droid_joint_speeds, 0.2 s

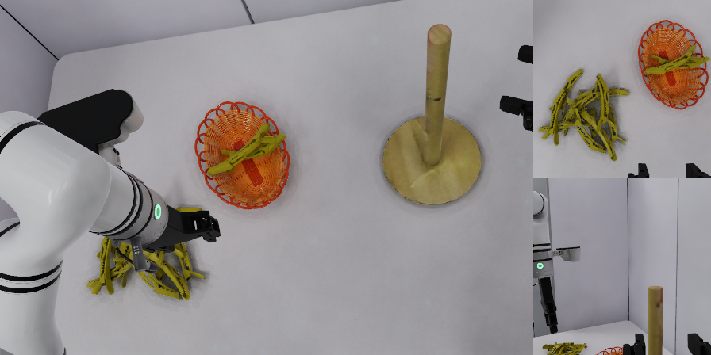R joints 31 109 -47 -43 -88 -96 80, 430 -124 299, 39 91 -8, 92 -40 0, 49. L joints -38 -104 83 103 144 127 -226, 315 241 190, 9 2 -100, 20 -98 0, 46. Camera 144 -12 863, 33 22 -92, 2 -97 -22

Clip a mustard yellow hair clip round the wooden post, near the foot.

[0.00, 0.00, 0.00, 0.00, 0.00, 0.00, 0.00, 0.23, 0.05, 0.00, -0.01, 0.03, 0.00, -0.01, 0.01, 0.26]
